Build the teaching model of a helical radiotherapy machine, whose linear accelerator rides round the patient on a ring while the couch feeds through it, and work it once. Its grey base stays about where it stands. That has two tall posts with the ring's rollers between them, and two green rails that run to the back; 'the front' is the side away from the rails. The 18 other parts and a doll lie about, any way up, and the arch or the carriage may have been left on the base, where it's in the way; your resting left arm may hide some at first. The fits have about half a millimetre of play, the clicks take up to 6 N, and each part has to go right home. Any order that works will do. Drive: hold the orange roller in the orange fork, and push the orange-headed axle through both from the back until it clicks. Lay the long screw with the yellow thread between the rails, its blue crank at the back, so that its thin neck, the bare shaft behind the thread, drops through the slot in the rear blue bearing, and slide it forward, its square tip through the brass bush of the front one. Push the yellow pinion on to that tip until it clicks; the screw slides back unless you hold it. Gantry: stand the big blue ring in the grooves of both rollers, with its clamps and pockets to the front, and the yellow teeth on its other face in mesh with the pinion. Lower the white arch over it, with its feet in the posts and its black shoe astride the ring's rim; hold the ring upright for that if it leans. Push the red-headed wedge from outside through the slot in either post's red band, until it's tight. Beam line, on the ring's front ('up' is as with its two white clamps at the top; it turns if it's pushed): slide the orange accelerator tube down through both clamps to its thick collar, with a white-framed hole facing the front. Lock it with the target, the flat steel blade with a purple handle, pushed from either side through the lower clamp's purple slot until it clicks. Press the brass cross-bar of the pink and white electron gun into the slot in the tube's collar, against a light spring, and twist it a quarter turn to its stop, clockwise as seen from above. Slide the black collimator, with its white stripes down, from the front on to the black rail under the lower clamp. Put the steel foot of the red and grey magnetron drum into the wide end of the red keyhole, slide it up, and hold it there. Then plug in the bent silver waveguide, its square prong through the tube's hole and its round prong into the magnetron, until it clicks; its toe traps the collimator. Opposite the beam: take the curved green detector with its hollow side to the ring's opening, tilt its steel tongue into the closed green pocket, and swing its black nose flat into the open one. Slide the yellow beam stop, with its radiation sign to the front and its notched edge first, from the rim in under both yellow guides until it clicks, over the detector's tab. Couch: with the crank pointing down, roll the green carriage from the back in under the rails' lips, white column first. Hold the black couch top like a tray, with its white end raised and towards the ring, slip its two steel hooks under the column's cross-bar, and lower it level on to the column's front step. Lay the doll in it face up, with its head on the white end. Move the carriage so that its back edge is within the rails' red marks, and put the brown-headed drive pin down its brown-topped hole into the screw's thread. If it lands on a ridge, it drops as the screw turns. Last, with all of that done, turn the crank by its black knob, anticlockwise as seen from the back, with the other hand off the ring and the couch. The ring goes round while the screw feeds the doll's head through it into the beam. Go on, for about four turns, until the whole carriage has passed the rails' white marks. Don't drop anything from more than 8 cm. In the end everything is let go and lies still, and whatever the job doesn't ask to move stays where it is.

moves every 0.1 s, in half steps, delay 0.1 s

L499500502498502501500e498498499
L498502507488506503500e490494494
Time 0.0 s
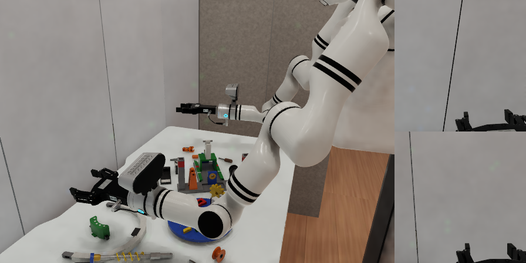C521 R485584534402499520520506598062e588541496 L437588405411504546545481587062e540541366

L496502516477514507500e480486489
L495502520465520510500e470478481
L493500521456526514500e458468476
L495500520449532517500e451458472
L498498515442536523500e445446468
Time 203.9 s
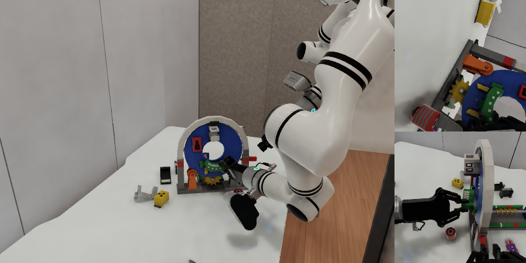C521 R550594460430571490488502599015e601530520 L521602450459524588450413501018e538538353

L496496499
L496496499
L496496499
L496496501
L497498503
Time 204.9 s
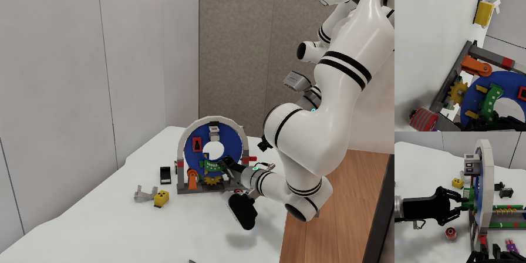C521 R550594460430571490488502599015e601530520 L520602450459524588451413501018e538538353

L503500497
L503500497
L503498497
hold
L500498500
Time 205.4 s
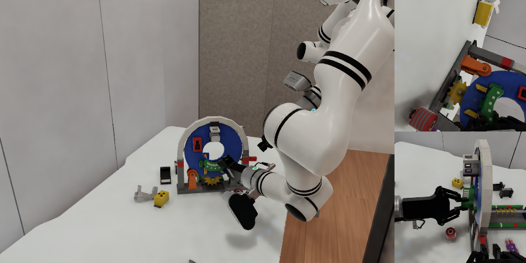C521 R550594460430571490488502599015e601530520 L520602450459524588451413500018e538538353

hold
L501500502
L501502502
hold
L501504502
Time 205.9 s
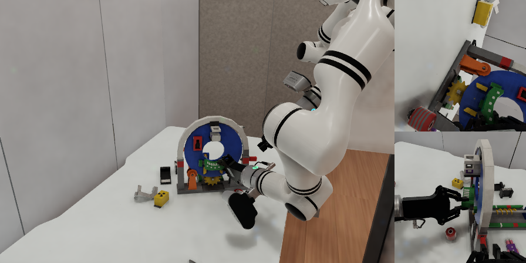C521 R550594460430571490488502599015e601530520 L520602450459524588451413501018e538538353

L501504502
L502502499
hold
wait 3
L498504501499502502490
L496504499498502507490
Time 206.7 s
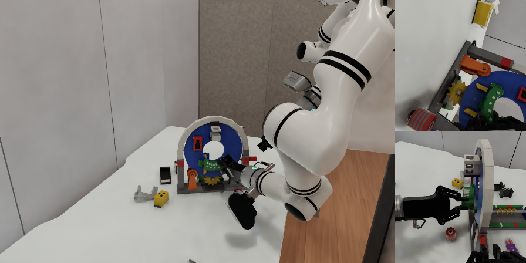C521 R550594460430571490488502599015e601530520 L520602450459524588451413501018e538538353

L496504499498502509490
L494502500500502508490
L494502502501498504490
L497500505501492502490
L500500506500488500490
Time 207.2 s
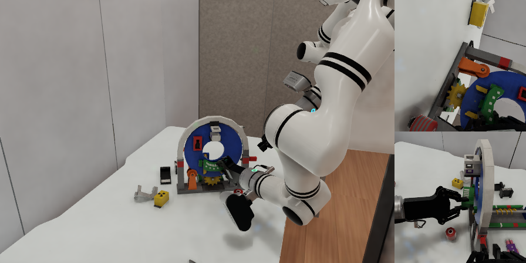C521 R550594460430571490488502599015e601530520 L519603451458522588456410502018e539539354

L500498506502488499490
L500498506502490499490
L502500506500490500490
L502500506500490500490
L502498508502492499490
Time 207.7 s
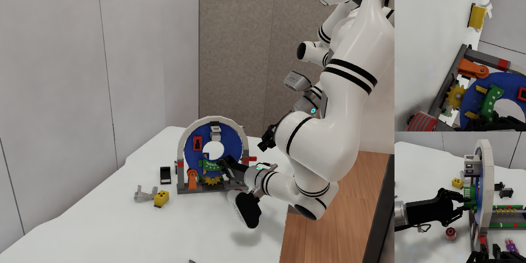C521 R550594460430571490488502599015e601530520 L519603452450522584457410497018e543542355

L504498505
L503498503
L501498504
L501498504
L501498504
L501498504
L501498504
L501498504
L501498504
L501498504
L501498504
L501498504
L501498504
hold
L501498502
L501498502500500500514
L501500502500500500509
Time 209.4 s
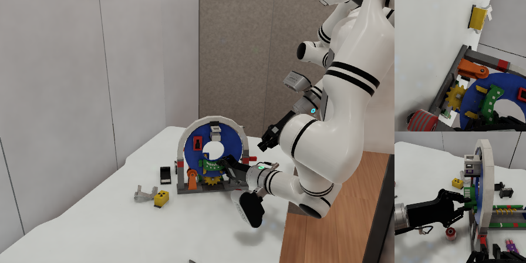C521 R550594460430571490488502599015e601530520 L519603452448522583457410496018e545543355

L501500502500500500507
hold
hold
hold
L507496488
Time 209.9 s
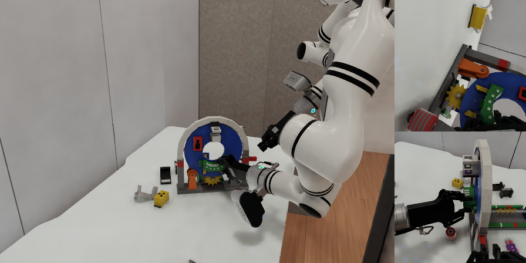C521 R550594460430571490488502599015e601530520 L520603452448522583456410496026e545543355

L514492477
L511498478
L507498479
L507496479
L509498479
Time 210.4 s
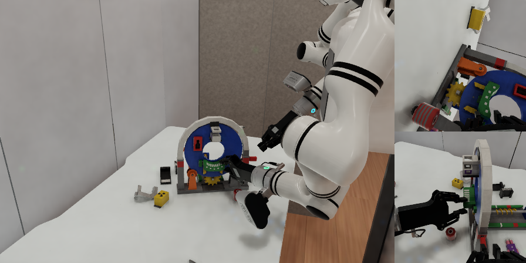C521 R550594460430571490488502599015e601530520 L522601449448521583456410496026e545542352

L505500482
L508498483
L506498484
L506498484
L504498486
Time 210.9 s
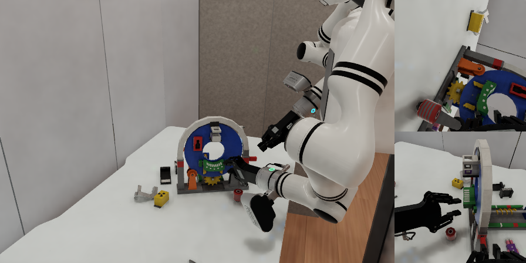C521 R550594460430571490488502599015e601530520 L524600445448521583456410496026e546542350

L502500491
L498502494
L499502496
L499502496
hold
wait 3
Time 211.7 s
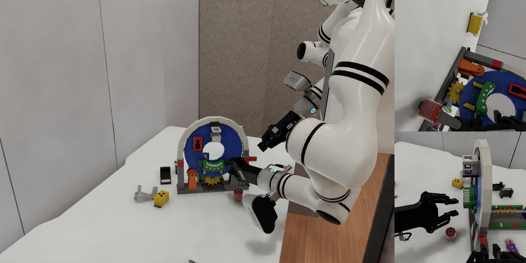C521 R550594460430571490488502599015e601530520 L525600444448522583457410496026e545541349

hold
L508504500488510501525
L517510501474520505525
L512506499469524507517
L508502498471524508500
L499498496471524508500
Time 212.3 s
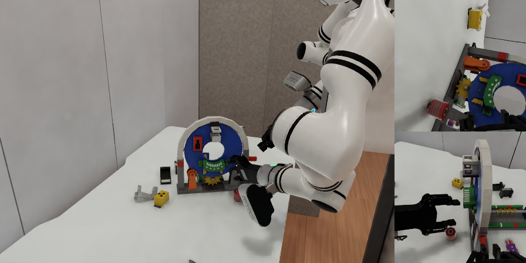C521 R550594460430571490488502599015e601530520 L528602444458534584461410518050e538535346

L496500495469524509500
L490496493469524509500
L487498491469524509500
L476498490470524511500
L474498489470524511500
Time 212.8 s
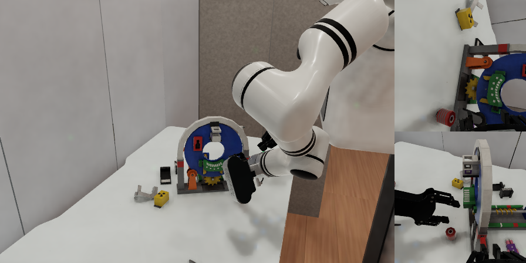C521 R550594460430571490488502599015e601530520 L527603442472555579475416549051e524521348

L467498484468524513500e455422531
L465498485468522513500e461420538
L458500483470520511500
L454500484468522513500
L444498485469524515500
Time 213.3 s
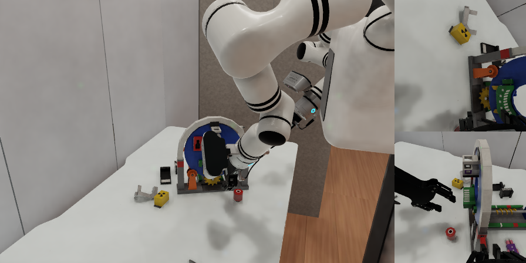C521 R550594460430571490488502599015e601530520 L519605436480574565494433574051e514502359

L439498488469524515500
L432500488469522515500
L431500492469522515500
L429502497468522513500
L431504505468522513500
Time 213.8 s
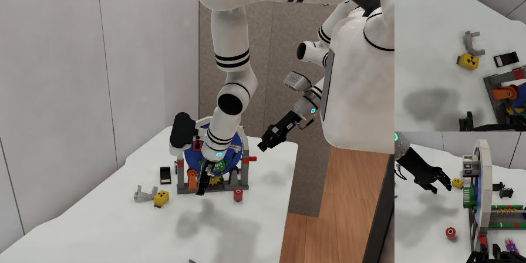C521 R550594460430571490488502599015e601530520 L503607430481588544516458589051e512484376

L460500511484514509500
L465506516483516507500
L455518502473518506500
L458508514481514507500
L475512522485512504500
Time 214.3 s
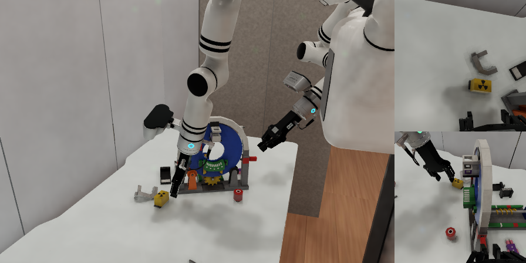C521 R550594460430571490488502599015e601530520 L487608431478594528532480593051e518481393

L477522513482512503500
L473518522485512504500
L489516513490508503500
L496514514492508500500e501524504
L495514512492508500500e500526500
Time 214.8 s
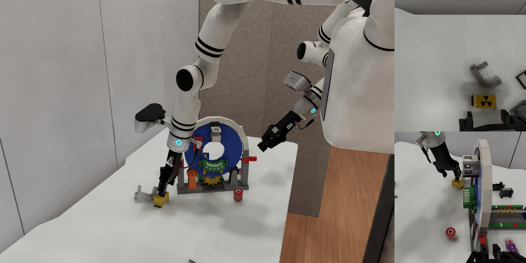C521 R550594460430571490488502599015e601530520 L482612434478596518538491592051e521486400

L488512508492508502500
L499512504494504500500
L502510508494504500500
L500510508494506500500
L500508508496504499500
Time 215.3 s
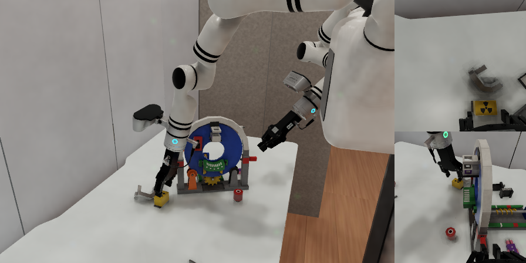C521 R550594460430571490488502599015e601530520 L479614435477596514542497591051e522490401

L502508508496504499500
L502506508
L504504507
L505504503
L506504500
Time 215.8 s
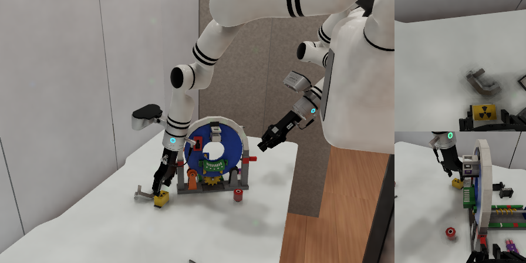C521 R550594460430571490488502599015e601530520 L478614437477596513544499590051e523493402

L506502500
L506502500
L504502501
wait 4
L493470496
L483438492
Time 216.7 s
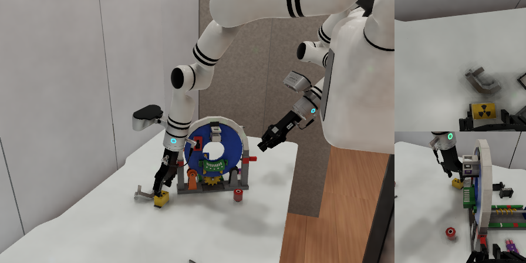C521 R550594460430571490488502599015e601530520 L480614436478597512545499589051e522491401

L456406490
L442392485
L443404481499510504500
L449420481496522507500
L460442482494530508500
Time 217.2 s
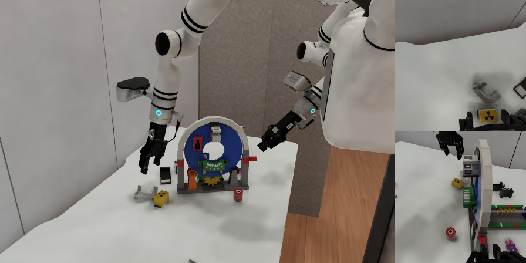C521 R550594460430571490488502599015e601530520 L470593433477597513553502585051e520478396

L465452487492534508500
L471462485492534508500
L473466485492534508500
L475472484491534507500
L475476486491534507500
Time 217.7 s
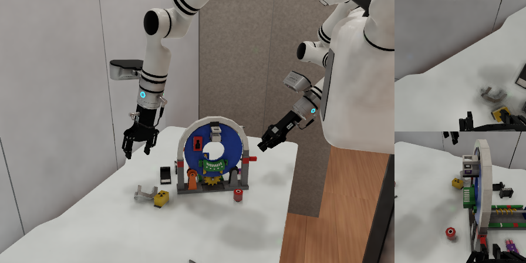C521 R550594460430571490488502599015e601530520 L464584431475596514576511564051e518473391

L477478486492532508500
L480480487492532508500
L482482488490534509500
L482482486490534509500
L484484488490534507500
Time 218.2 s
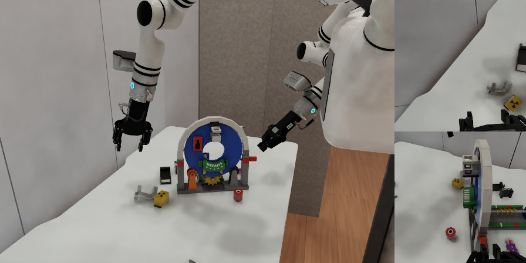C521 R550594460430571490488502599015e601530520 L459579429472595514591521534051e517472387

L484488488491534507500
L484490488492534508500
L484490486490534509500
L487492489490534507500
L487492489490534507500
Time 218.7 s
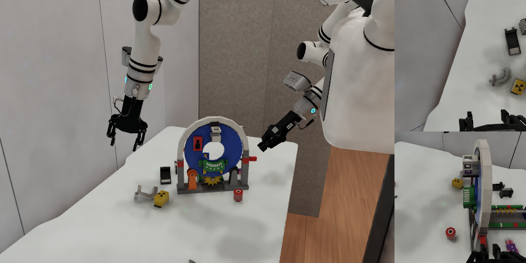C521 R550594460430571490488502599015e601530520 L456577427471594515595530496051e516471384

L487494489490532509500
L489496489490532509500
L492498492490534509500
L491498490488534510500
L492498492488534510500
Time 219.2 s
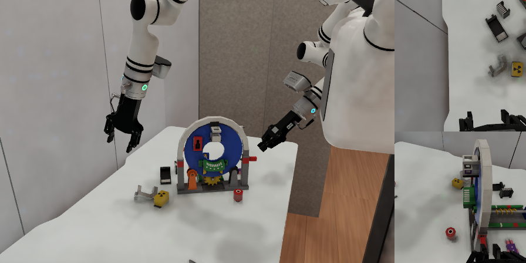C521 R550594460430571490488502599015e601530520 L454576426468594516586535463051e515471381

L492498492490534507500
L493500491490534507500
L493504490488532510500
L496504493488534510500
L496504495488534510500
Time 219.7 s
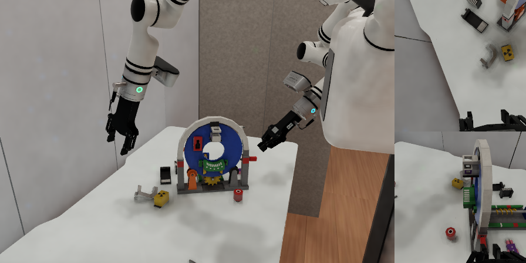C521 R550594460430571490488502599015e601530520 L453576425466593517565536433051e515472379

L496504493488534510500
L498506492488534510500
L498508492488534508500
L498508494488534508500
L498510494488532510500
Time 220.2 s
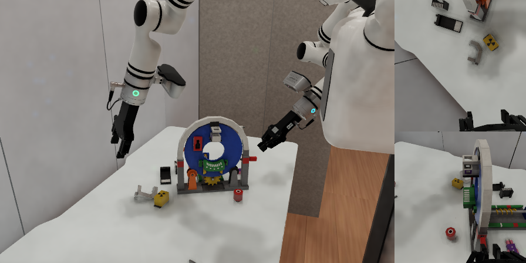C521 R550594460430571490488502599015e601530520 L453578424465592517540532414051e514472378

L503512495488534510500
L503512497486534510500
L503512497486532510500
L506516500486534510500
L509516502486536508500
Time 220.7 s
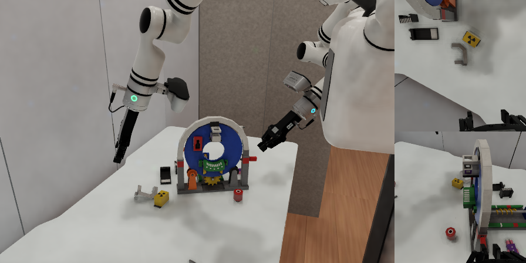C521 R550594460430571490488502599015e601530520 L454581424462591518506522403051e514473377

L511518501486536508500
L513522501486534510500
L517526501486534510500
L519524509486536508500
L520526513486536508500
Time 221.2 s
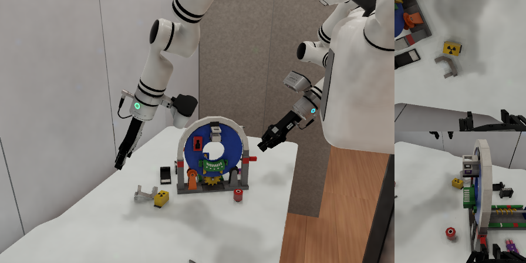C521 R550594460430571490488502599015e601530520 L457586424460590519473508404051e515473381

L524530510486534510500e511500539
L538542516491524507500e519502561
L550546532497514503500
L552546535498512501500
L556546536496512501500
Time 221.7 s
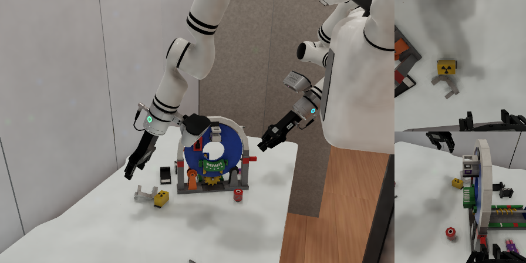C521 R550594460430571490488502599015e601530520 L465597427458589519458500409051e519476392

L556546536498506501500
L558544538498508501500
L543536527501508502500e606558618
L522528504e615554621
L527528507494508502500e623554627
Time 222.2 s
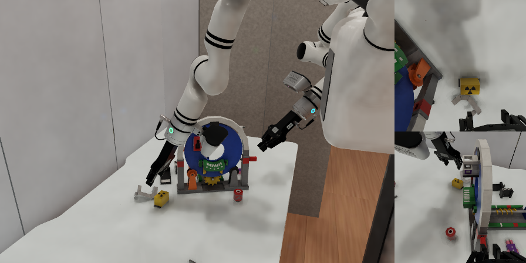C521 R550594460430571490488502599015e601530520 L472604433457588520460501409051e525481404

L544532517495510497500e618554616
L534528509494510500500e607550599
L525524508494508500500e594548582
L519522509494508500500e579544567
L515520510494510502500e567540554
